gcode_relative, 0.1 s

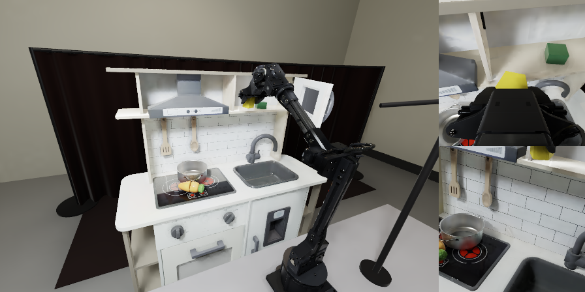R 347 -29 310, 80 -20 -57, -24 -97 1, 39. Camera -197 337 396, 84 -40 -37, -42 -91 3

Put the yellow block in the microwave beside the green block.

G91 G1 X10.4 Y-7.9 Z3.4 A-0.1 B-0.7 C0.7 S28.8
